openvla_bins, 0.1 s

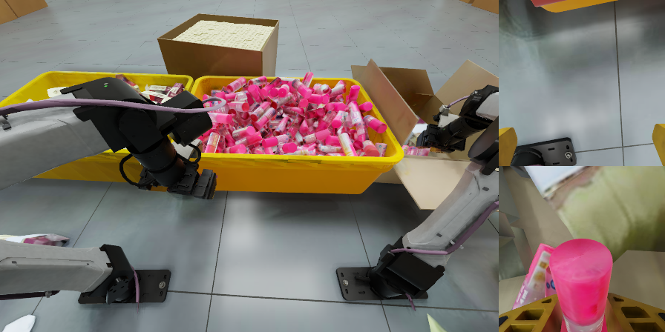R 616 -66 690, 15 28 95, 92 31 -24, 29. L -148 55 452, 3 50 86, 99 13 -11, 94. Camera 566, 0 -64 -77

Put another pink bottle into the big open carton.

128 129 128 128 128 128 58 128 128 128 128 128 128 254
